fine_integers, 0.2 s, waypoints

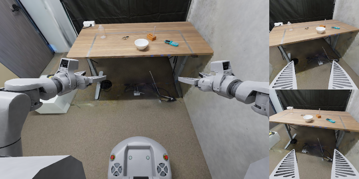R 477 -280 207, 79 20 -58, 25 -97 0, 118. L 488 260 216, 78 -23 -58, -29 -96 -1, 119. Base. Head 0 53. Camera 53 25 658, 60 1 -80, 0 -100 -1
47750,-28044,20667,-26717,-3324,-13788,11847,48774,25963,21579,26543,-3986,13683,11872,0,0,0,0,9235

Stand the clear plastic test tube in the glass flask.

47756,-28054,20667,-26716,-3324,-13788,11846,48777,25959,21560,26538,-3974,13697,11872,719,-2,0,0,9235
